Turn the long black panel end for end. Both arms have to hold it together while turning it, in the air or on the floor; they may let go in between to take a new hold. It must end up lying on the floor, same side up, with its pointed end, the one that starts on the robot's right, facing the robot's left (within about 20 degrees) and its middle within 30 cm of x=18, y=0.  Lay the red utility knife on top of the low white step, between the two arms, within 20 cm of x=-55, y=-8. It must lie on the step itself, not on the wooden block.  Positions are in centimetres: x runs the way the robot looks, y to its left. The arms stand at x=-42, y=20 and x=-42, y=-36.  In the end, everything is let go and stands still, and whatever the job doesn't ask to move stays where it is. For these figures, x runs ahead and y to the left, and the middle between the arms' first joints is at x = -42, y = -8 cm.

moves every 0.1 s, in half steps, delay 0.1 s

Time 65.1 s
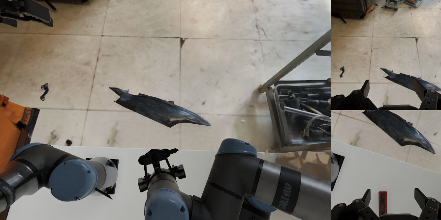C572 R496658244495598520596499529088 L418582335501588548600499499087

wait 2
R500504500
R498506508500498500500
R492512518499496497500
R490520532499492496500
R485530548498488493500
R482538564498484493500
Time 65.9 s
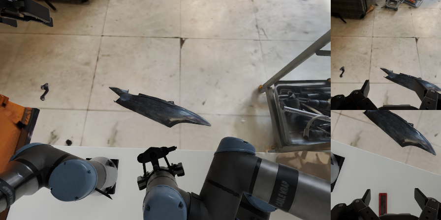C572 R495659246495598520595499530088 L418582335501588548600499499087

R481548580497480491500
R483556593497478491500
R487564607495474488500
R492574619495472488500
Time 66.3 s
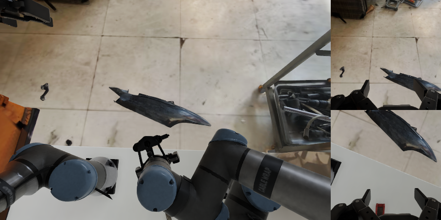C572 R492664255497598518593496538088 L418582335501588548600499499087

R499582630493468487500
R508590639492466487500
R521598645492464487500
R532606649491464489500
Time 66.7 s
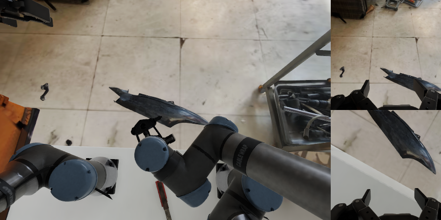C572 R491674270500599516587492549088 L418582335501588548600499499087

R547612649491462489500
R560616647490462491500
R574622643488460492500
R587624635488460492500
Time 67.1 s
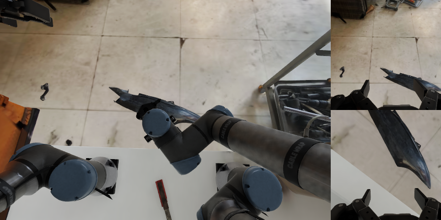C572 R496687288502599512577490563088 L418582335501588548600499499087

R599626626487458494500
R606626616489460496500
R614626603488460498500
R618624590490460499500
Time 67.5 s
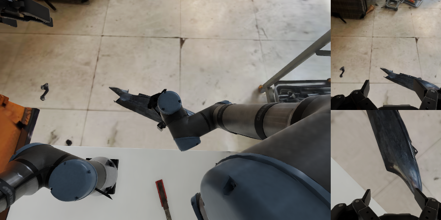C572 R507702304504600508565492575088 L418582335501588548600499499087

R621620574490462499500
R621616562491462501500
R617610548491464501500
R612604536493466502500
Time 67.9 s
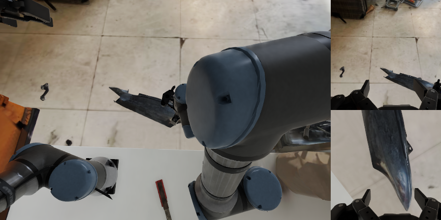C572 R521716315503600504552495585088 L418582335501588548600499499087

R605596525493470502500
R598586516495472503500
R587576509495476503500
R575566503495478503500
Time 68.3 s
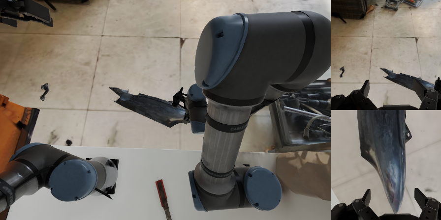C572 R534728319502600502540498591088 L418582335501588548600499499087

R563554499495482503500
R549542497497486503500
R535530496497490501500
R521520498499494502500
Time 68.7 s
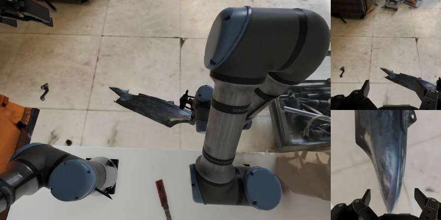C572 R542735319500600500533500594088 L418582335501588548600499499087

R511512497
R507506498
R503504497
hold
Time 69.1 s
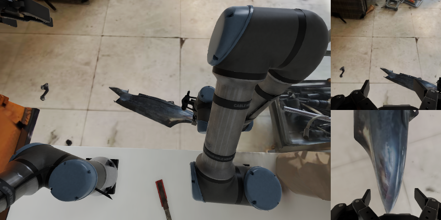C572 R544736319500600500531500595088 L418582335501588548600499499087

hold
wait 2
L503506505498498499500
L512520523495494496500
L525544546490486493500
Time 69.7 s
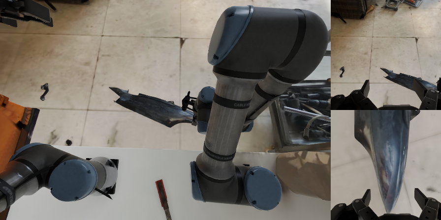C572 R544737319500600500531500595088 L418582335501588548600499499087

L542576574482478490500
L556614600475468486500
L569656620469458484500
L579698634464448482500
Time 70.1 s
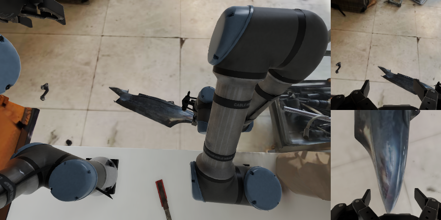C572 R544737319500600500531500595088 L422590343501590543600496508087

L563664604471458486500
L568696603466450487500
L571728600464444488500
L557690577469454492500
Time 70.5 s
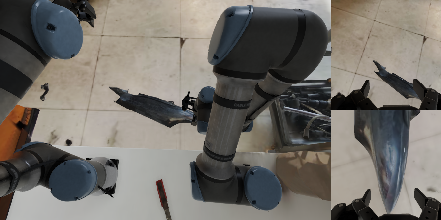C572 R544737319500600500531500595088 L430611358500595530596492528087

L560730574464446493500
L560766561461438496500
L547718544470450497500
L547756530465442499500
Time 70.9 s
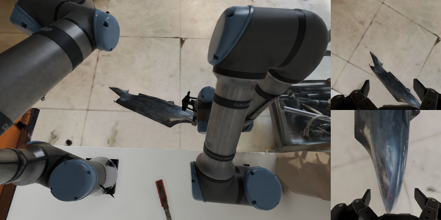C572 R544737319500600500531500595088 L437638367498599515586494550087

L543782511463436503500
L533730502470450503500
L528756486467444506500
L522768465465440510500
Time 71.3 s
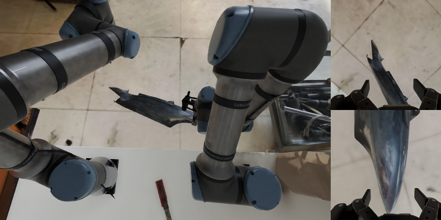C572 R544737319500600500531500595088 L442669370496600500572503569087

L515714467474452509500
L509726451471450512500
L504726436472450514500
L499726424472448516500
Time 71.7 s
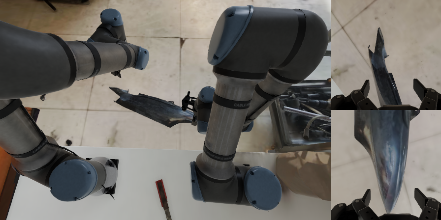C572 R544737319500600500531500595088 L444697366494599487555515582087

L496714419474450517500
L493680422478458516500
L493634437484468512500
L495586456489480509500
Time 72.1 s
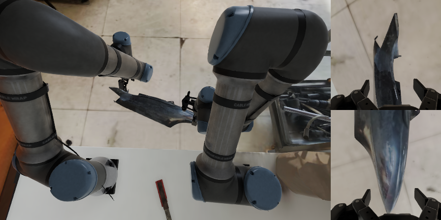C572 R544737319500600500531500595088 L444722357491596474536527589087

L496550473494488505500
L499526485497494503500
L501514492
L499508496
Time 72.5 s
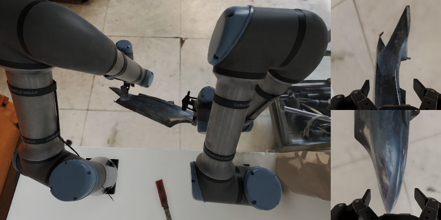C572 R544737319500600500531500595088 L444730353490595471529531591087

L501504498
hold
hold
hold
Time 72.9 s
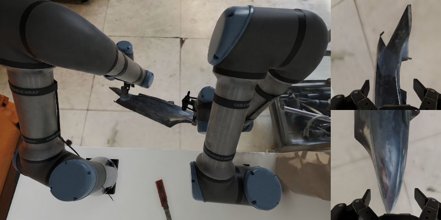C572 R544737319500600500531500595088 L444731353490595470529531591087

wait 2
R498508499 L497510495
R499516497 L495518488
R497522495 L493526483
R497528495500498500500 L492532481
R497530495 L492532481
R497530495 L493532483
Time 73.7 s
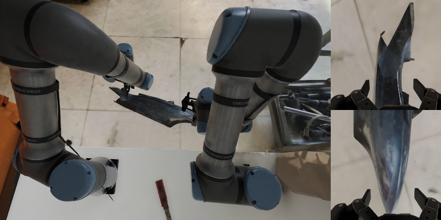C572 R544739319500600500531500595088 L443734351490595470529531591087

R497528497 L494530486
R497528497 L496528486
R499526497 L495526488
R498526499 L497524491
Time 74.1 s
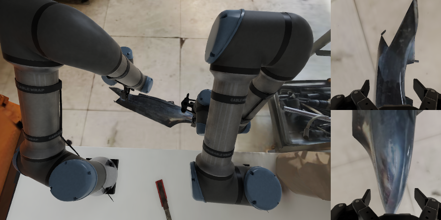C572 R544742318500600500530500595088 L442737350490595470529531591087

R498524499 L497522491
R500522500 L496520492
R500520500 L498520493
R500516500 L498516493
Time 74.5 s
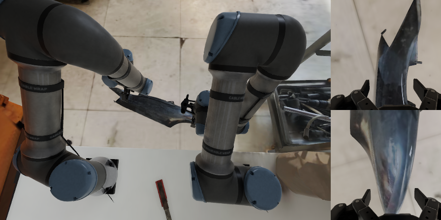C572 R544745318500600500530500595088 L442740349490595470529531591087

R500516500 L497514495
R500514500 L497512495
R500514500 L499512496
R500512500 L499512496
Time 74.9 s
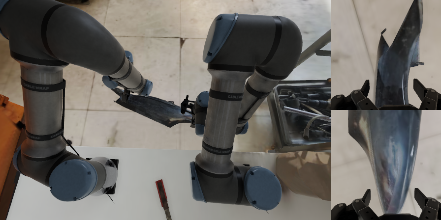C572 R544747318500600500530500595088 L442742348490595470529531591087

R500512500 L499510496
R501510498 L499510496
R501510498 L499510496
R501510498 L499508496
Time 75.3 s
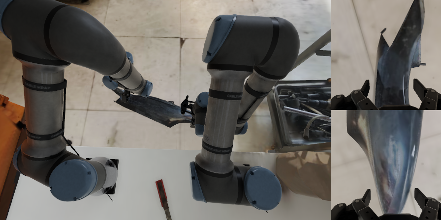C572 R544748318500600500530500595088 L442743348490595470529531591087

R500510500 L499508496
R500508500 L499508496
R500508500 L499508496
R500508500 L499508496
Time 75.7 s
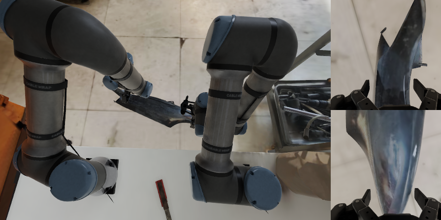C572 R544750318500600500530500595088 L442744347490595470529531591087

R500508500 L499508497
R500510500 L499508497
R500508500 L499508497
R500506500 L499506497
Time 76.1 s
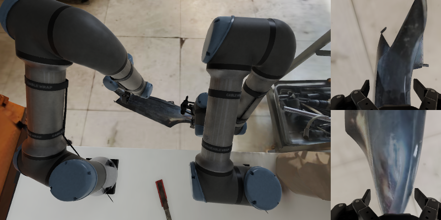C572 R544750318500600500530500595088 L442745347490595470529531591087

R500504500 L499504497
hold
hold
hold
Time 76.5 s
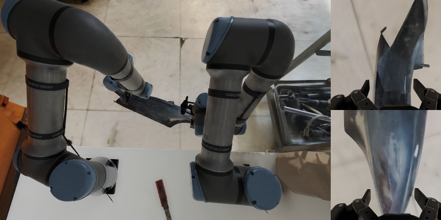C572 R544751318500600500530500595088 L441746347490595470529531591087

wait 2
R500500500498500499460 L500500500499500497460
R500500500498500499460 L500500500499500497460
R500500500498500499460 L500500500498500499460
R500498500
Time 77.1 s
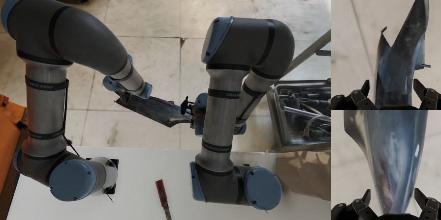C572 R544751318500600499530501595082 L441746347491595470529531590083

R500498500500500500460 L501498503500500500460
R499498502502500501460 L500500500500500500460
R499498502502500501460 L500500500500500500460
R500498500502500501460 L500500500500500500460
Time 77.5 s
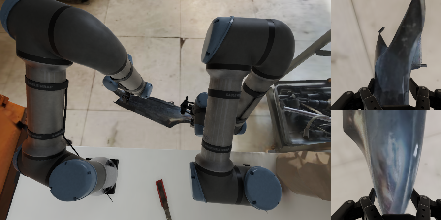C572 R544751318500600499530501595071 L441746347491595470529532590070

R498500499
hold
hold
R499484497 L500482500
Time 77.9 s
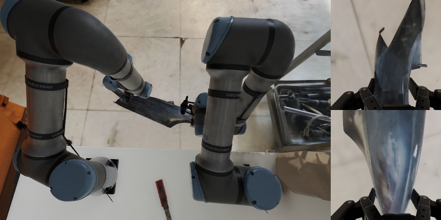C572 R544751318500600500530500595071 L441746347491595470529532590069

R499466497 L500464500
R499450497 L503448505
R499438497500502500490 L503436509502504501490
R495446496500506500490 L504442520502506501490
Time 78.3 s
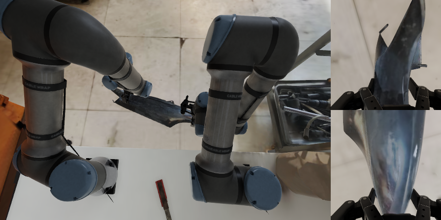C572 R544748318500600500530500595071 L441742347491595469529532590069

R494456494498510499490 L505450529502510501490
R492466493498512499490 L507460536502512501490
R492474493498512499490 L509468538500512500490
R492482493500512500490 L512478542501514498490
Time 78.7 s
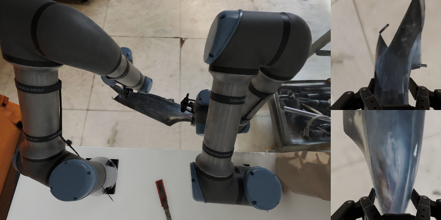C572 R543742318500600500533500594071 L441737350489595470532532589069

R490490493500514500490 L513486544501514498490
R490494493500514500490 L514490549501516498490
R488498492499516502490 L514494549501516498490
R488498492499516502490 L513498550500516500490
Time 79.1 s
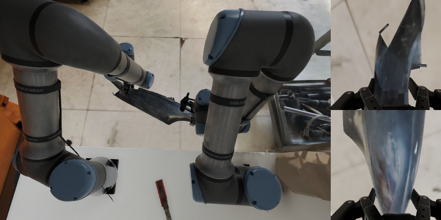C572 R542740317500600500539500592071 L443734355488595470537532587069

R486500491499516502490 L514498549500516500490
R488500492500514500490 L513500544502514501490
R487500494500514500490 L513500544502514501490
R487500494500514500490 L513500544502514501490
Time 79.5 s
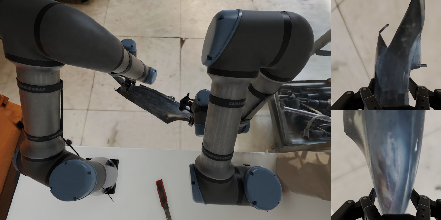C572 R541740317500600500545500589071 L444734360486595471543532585069

R485502493500514500490 L515500547500516500490
R485502493500516500490 L516500547500516500490
R483502493500516500490 L518500548500516500490
R483502493498516499490 L518500548500516500490
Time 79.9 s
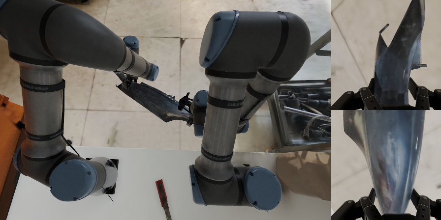C572 R539740316500600500550500586071 L445734366484595472548532582069

R485502493498514499490 L516500543500516500490
R485502493497514501490 L518500543500516500490
R485502495499514502490 L518498543501516498490
R485500495500514500490 L519498546501516498490
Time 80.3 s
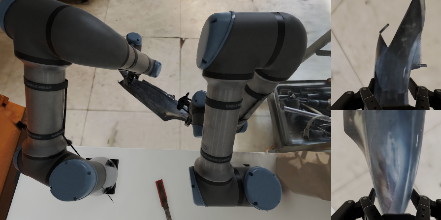C572 R537740315500600500556500583071 L447734371482595473553532579069

R482500496500516500490 L519500546500516500490
R482500496500516500490 L519500546502516501490
R482502496500516500490 L520500548502516501490
R484502497500514500490 L518500543502514501490
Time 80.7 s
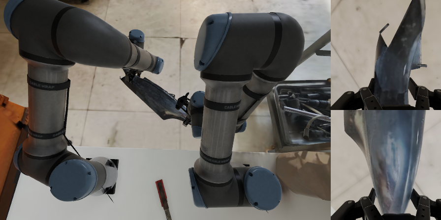C572 R536740315500600500561500579071 L449734377481595474558532575069

R482502498500514500490 L520500542500516500490
R482502498500516500490 L520500542500516500490
R480502498498516499490 L521500545500516500490
R480502498498516499490 L521500545500516500490
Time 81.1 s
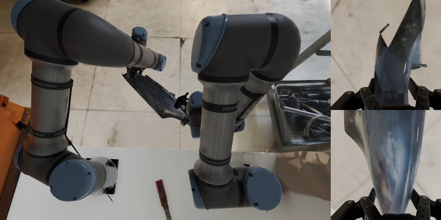C572 R533740315500600500566500575071 L451734382479595476563532571068

R479500500500516500490 L523500545500516500490
R479500500500516500490 L523500545500516500490
R482500498500514500490 L521500540500516500490
R479500500500516500490 L523500541502516501490
